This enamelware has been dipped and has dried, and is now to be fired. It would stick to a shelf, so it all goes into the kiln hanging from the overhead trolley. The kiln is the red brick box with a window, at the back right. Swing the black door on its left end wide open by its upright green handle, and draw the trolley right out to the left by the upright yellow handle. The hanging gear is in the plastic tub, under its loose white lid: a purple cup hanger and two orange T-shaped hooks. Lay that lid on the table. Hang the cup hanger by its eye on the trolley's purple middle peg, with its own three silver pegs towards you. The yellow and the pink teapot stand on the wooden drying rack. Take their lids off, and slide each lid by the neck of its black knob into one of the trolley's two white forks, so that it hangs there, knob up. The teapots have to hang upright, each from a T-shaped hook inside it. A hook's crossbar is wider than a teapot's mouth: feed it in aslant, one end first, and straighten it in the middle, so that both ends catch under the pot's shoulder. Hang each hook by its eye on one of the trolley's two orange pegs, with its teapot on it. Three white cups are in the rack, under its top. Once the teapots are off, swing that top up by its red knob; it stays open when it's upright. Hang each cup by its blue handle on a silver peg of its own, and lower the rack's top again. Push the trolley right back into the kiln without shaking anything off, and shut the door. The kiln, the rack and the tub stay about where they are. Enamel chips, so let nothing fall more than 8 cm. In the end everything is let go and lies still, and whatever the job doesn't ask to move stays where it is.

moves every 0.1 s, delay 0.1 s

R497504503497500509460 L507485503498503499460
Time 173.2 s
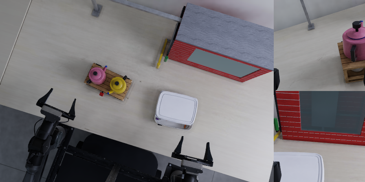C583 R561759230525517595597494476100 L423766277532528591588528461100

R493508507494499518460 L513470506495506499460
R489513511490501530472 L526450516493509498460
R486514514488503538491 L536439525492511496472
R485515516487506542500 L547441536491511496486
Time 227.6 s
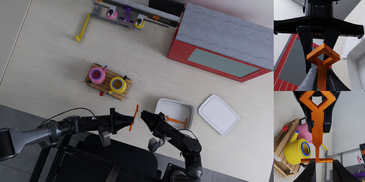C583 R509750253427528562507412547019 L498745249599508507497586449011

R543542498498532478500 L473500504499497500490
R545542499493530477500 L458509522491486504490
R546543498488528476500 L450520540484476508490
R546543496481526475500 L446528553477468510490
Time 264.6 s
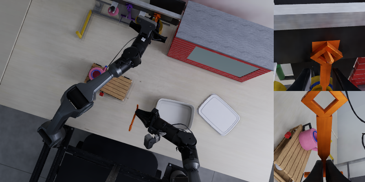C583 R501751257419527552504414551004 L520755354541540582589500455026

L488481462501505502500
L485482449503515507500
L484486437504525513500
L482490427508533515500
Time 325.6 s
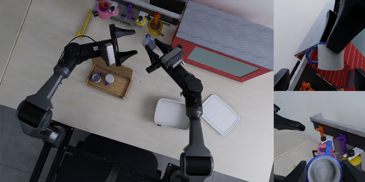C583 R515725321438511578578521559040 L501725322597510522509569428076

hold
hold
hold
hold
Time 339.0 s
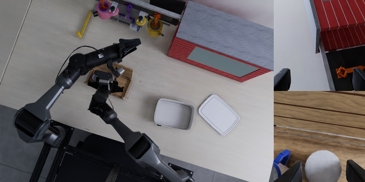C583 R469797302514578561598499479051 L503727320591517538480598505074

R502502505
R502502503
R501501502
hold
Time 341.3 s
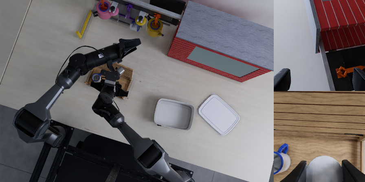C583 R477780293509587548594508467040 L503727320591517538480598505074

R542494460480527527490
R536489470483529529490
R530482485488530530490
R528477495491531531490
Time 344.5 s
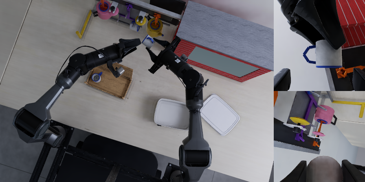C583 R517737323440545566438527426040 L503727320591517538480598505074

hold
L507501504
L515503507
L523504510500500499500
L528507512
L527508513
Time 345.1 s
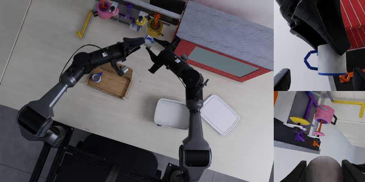C583 R517737323440545566438527426040 L509728322591516538481598505074

L524507512500499499500
L515505508
L508503505
L503501503
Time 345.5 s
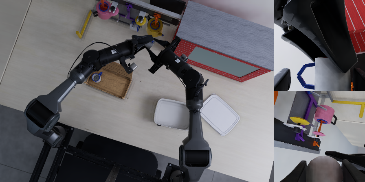C583 R517737323440545566438527426040 L514730324591515539481598505074

L502501503
L502501502
L502502502
L501502502
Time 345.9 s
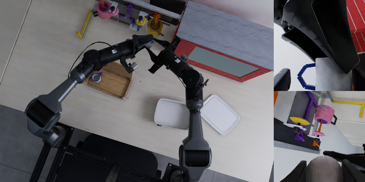C583 R517737323440545566438527426040 L515730324591515539482598505074

hold
hold
hold
hold
L500500500500500500478
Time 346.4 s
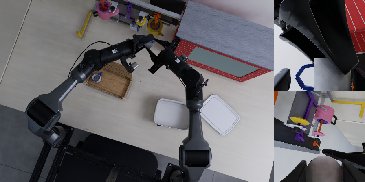C583 R517737323440545566438527426040 L515730325591515539481598505074

L500500500500500500478
L500500500500500500489
L500500500500500500493
L500500500500500500493
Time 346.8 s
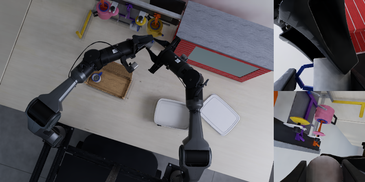C583 R517737323440545566438527426040 L515730325591515539481598505060

L500500500500500500493
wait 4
R500500499500500500514
R500500500500500500512
R500500500500500500508
hold
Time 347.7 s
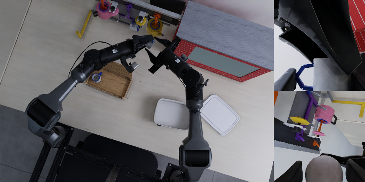C583 R517737323440545566438527426050 L515730325591515539481598505060

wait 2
R511494490
R521489481
R517495469501498488500
R511502462502495476500
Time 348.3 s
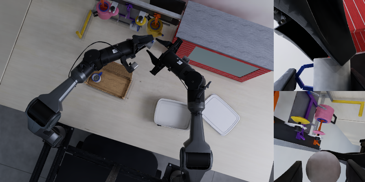C583 R521735319441546567438527426050 L515730325591515539481598505060

R500514463504492464500 L486499499499499500490
R492524467505489458500 L473499497498499499490
R489529470506487457500 L458511513489494497490
R490529473508486457500 L448521530482491494490
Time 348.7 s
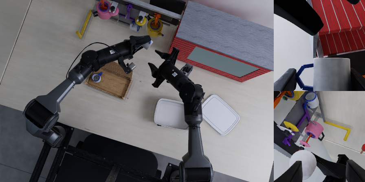C583 R518739308456564563464552422050 L509731325590517541481598501060

R492527474509485457500 L444535542475488491490
R492525475510483457500 L444543546471487489490
R493523476511481459500 L447553544469487489490
R493523477512479460500 L450558541469488488490
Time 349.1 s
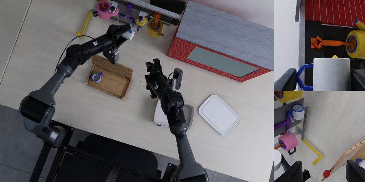C583 R514748299475574562507566425050 L490744342584522550493595471060

R493522478512477461500 L460554532475490489490
R492521478512476462500 L470549526480493490490
R492519478513474463500 L484542517488496493490
R491518479513473464500 L494537510493499495490
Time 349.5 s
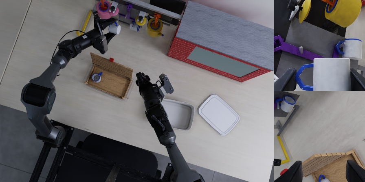C583 R510755291489574566553561441050 L477763352579528554505585448060

R490518479513471465500 L502528508498501496490
R490518479512470466500 L505521508500501497490
R489518479512469467500 L506514509501501498490
R489518479512468468500 L506510509502502498490
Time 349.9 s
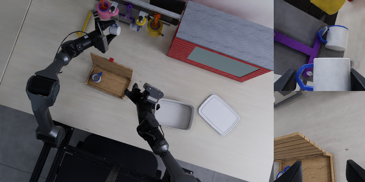C583 R505762283492569572587540471050 L477773356579529554507583445060

R488518479512467469500 L505504505502502498490
R487518478511466470500 L505499500501502498490
R489516481509470475500 L503496498
R490514483508473479500 L503495498
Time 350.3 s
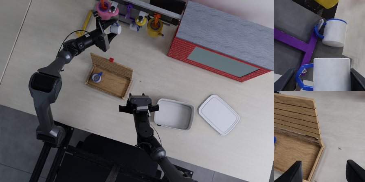C583 R501768277487565575599514505050 L478776357580528554507584446060

R495507490505483486500 L503496498
R498502495503491492500 L503496498
R501499498502496496500 L503496498
R502499499502498497500 L502498498
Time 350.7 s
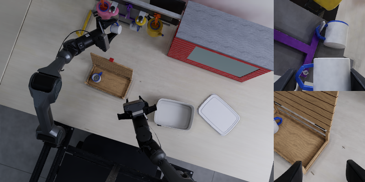C583 R498770274481564575597502523050 L478775357580527553507584446060

R502499499502498498500
R502500499
hold
hold
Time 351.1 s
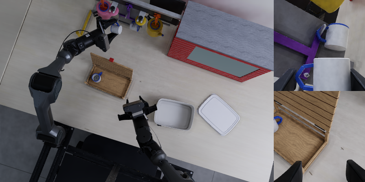C583 R498770273481563575597499525050 L479774357581526553507584446060

hold
hold
L502502503
L505504506501500500490
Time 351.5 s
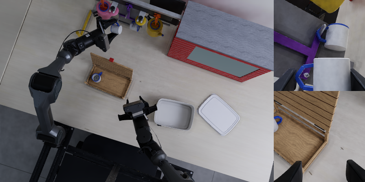C583 R498770273481563575597499525050 L479775357581526553507584446060

L506505509
L505505511502500500490
L504504513
L503504513503500500490
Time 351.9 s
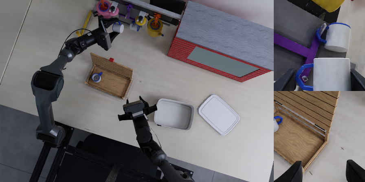C583 R498770273481563575597499525050 L481776360581525552508584447060

L502505511
L502507508
L501505505
L500502503
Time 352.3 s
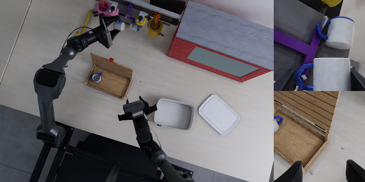C583 R498770273481563575597499525050 L482778362581525553508585448060

hold
hold
hold
R486505507499501498500 L500499501502501500516
R471510514498502496500 L500499501501500500516
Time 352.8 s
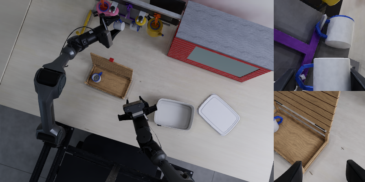C583 R497770274481563575597499525050 L482778363581524553508585448064

R451517524497505495500 L499500501501500500510
R439523531496507494500 L499500501
R434526533495510495500 L490498496
R434527533495511497500 L480495492
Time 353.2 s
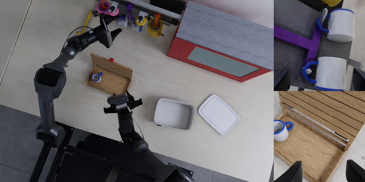C583 R478777283488566574598496520050 L482778362582524553508586449074

R438526530495511499500 L475489486
R442525527495511501500 L471483485
R454521521496509502500 L471471482
R465517515496507503500 L472462479
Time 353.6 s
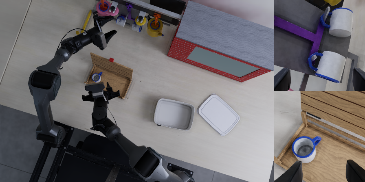C583 R459784293495569572599497510050 L475774359581523553509586449074

R481511507497504502500 L478451477501501500500
R492506502498502500500 L485444476502501498500
R498504500 L497435473504503496500
R499502499 L507427470506505494500
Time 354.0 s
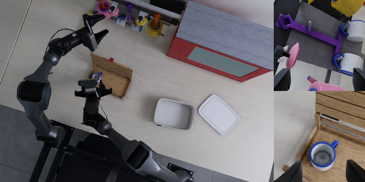C583 R453788296496570571600500505050 L468756353582520554510587452074

R499502499 L514428461504507492500
R499502498 L518431454501508491500
R499502499 L526448440493512490500
L531463430485515490500
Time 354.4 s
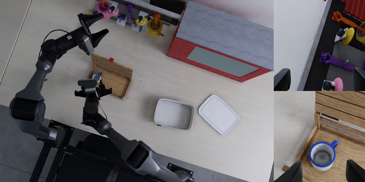C583 R453788296497570571600500505050 L472731342587508549516589457074

L534481422477518492500
L534491419473520493500
L534496418472522496500
L534497417471522497500
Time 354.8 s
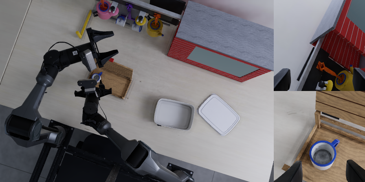C583 R452788296497571571600499505050 L483722317596507529514575436074

L533497419472523500500
L532497420473523502500
L524498436478519503500
L518500451483515504500
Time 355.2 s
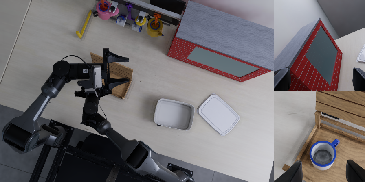C583 R452788296497571571600499505050 L495720291600509500495553415074

L509501473490508503500
L504501488495503502500
L500501496
hold
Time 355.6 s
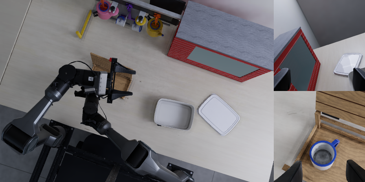C583 R452788296497571571600499505050 L499720282599510489486542411074

hold
hold
hold
hold
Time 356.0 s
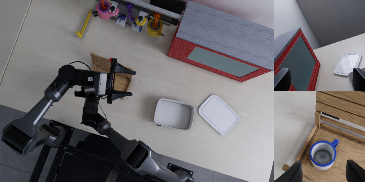C583 R452788296497571571600499505050 L499719282599510489486542411074

L500502501
L500502501
hold
hold
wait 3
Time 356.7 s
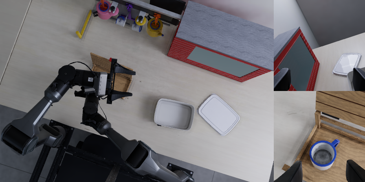C583 R452788296497571571600499505050 L499720281599511489485542410074

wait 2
R501506506
R502511513500501500500
R501516518
R503518521
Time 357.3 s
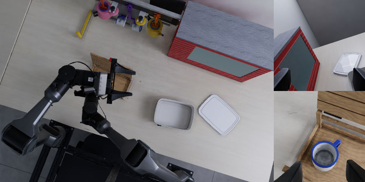C583 R451791298497571571600499505050 L499720282599511489486542410074

R503517522
R502516521
R501509514
R501504508
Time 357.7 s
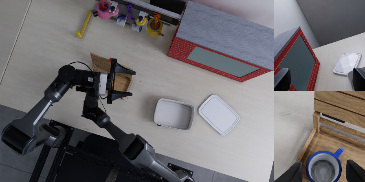C583 R452797303499571570600498504050 L499720282599511489485542410074

R501500504
R501498503
R501498503
R501498503
R501498503
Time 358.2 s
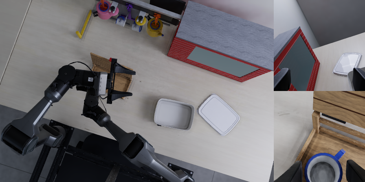C583 R452798304499571570600498504050 L499720282599511489485542410074

R501499502
hold
hold
hold
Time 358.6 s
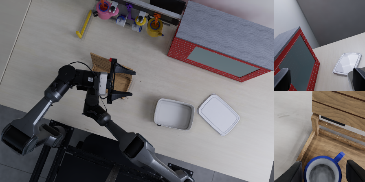C583 R452798304498571570600499504050 L499720282599511489485542410074

hold
R500499500500500500480
R500499500500500500480
R500499500500500500490
R500499500500501500492
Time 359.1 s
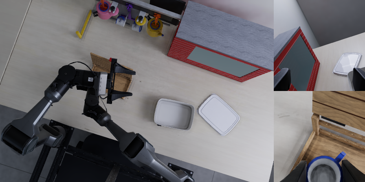C583 R452798304498571570600499504040 L499720282599511489485542410074

R500499500500501500492
R500500500500500500492
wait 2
R499485497
R498470493
R506457488500498498490
R513449485501496497490
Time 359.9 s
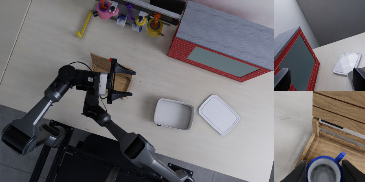C583 R453793304498571570600499504040 L499720282599511489485542410074

R526463479501492495490
R536482475500489494490
R543497471500486495490
R548500471501484497490
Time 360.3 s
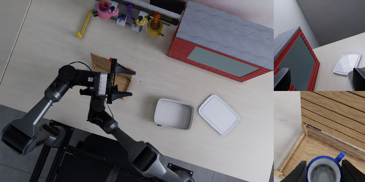C583 R462780296496572570599495511040 L499720282599511489485542410074

R553498469502484502490
R556496466502484505490
R559490463502485510490
R561486461503485514490
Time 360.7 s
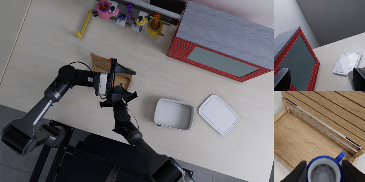C583 R481779285483571568596496527040 L499720282599511489485542410074

R559472463507486519490
R555461465510487523490
R545445473516488523490
R536434479520488521490
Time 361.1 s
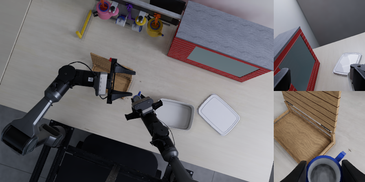C583 R506765273458555572590518540040 L499720282599511489485542410074

R526425486524487516490
R520422490525486513490
R516421492526485509490
R515419494526484506490
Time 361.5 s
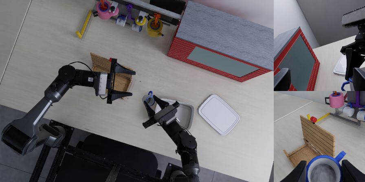C583 R515743270443529577582519554040 L499720282599511489485542410074

R503430501522486502490
R492444507517487500490
R483466514510492499490
R479483519504495499490
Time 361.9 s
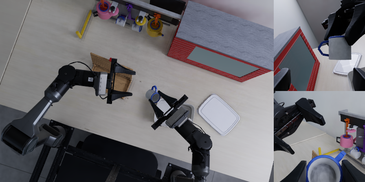C583 R517719272432508573574507567039 L499720282599511489485542410074

R483496514
R492500510
R497501506
R498501504
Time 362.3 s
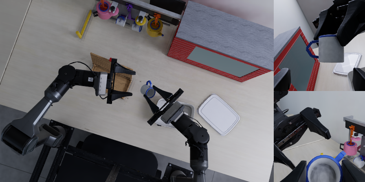C583 R513716275430507571571504570039 L499720282599511489485542410074

R498501503
R499502504
R499501503
R499500502
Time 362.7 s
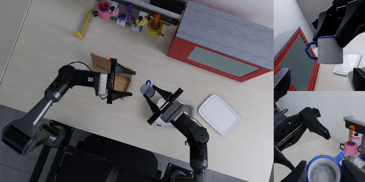C583 R512717275430507571571504570039 L499720282599511489485542410074

hold
hold
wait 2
L511501498500501498500
L521503496500502495500
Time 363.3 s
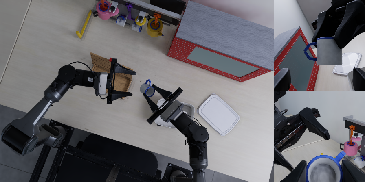C583 R512717276430507571571505570039 L499720281599511489485542410074

L528503496500502494500
L530503498500501494500
L528501500500500496500
L525498500
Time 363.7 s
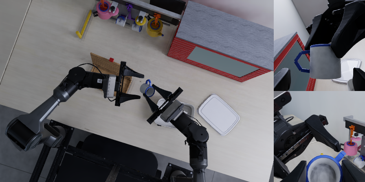C583 R512717276430507571571505570039 L507722279599507486484542411074

L516497502
L508497503
L504497503
L503497503
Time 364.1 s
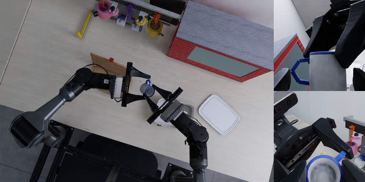C583 R512717276430507571571505570039 L512722279599506486485542411074

L502497502
L501498502
L501499501
hold
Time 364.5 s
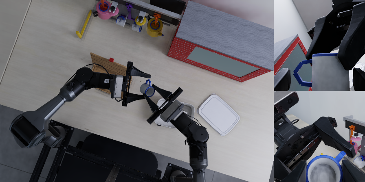C583 R512717276430507571571505570039 L512721279599505487486542411074

hold
hold
hold
L500500500499500500478
